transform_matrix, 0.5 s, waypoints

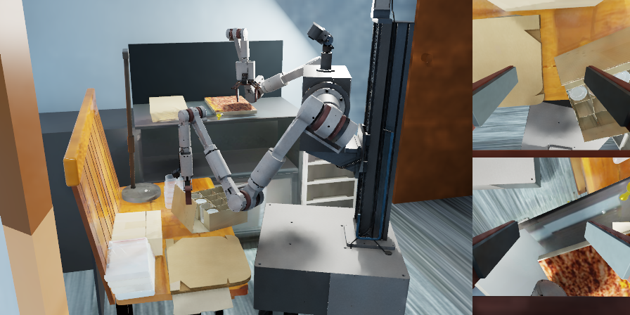R 343 -402 383, -5 1 -100, 100 -2 -5, 78. L 478 247 162, -2 -1 -100, 27 -96 0, 78. Camera 80 1769 897, 13 -93 -34, -99 -14 0
right matrix: 0.025 0.998 -0.050 0.343 1.000 -0.025 0.008 -0.402 0.007 -0.050 -0.999 0.383; gripper: 0.078
left matrix: 0.964 0.266 -0.019 0.478 0.266 -0.964 -0.010 0.247 -0.020 0.004 -1.000 0.162; gripper: 0.078

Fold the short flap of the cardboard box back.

right matrix: 0.026 0.998 -0.049 0.343 1.000 -0.025 0.008 -0.402 0.007 -0.049 -0.999 0.383
left matrix: 0.800 0.600 0.000 0.414 0.600 -0.800 0.003 0.056 0.001 -0.002 -1.000 0.158
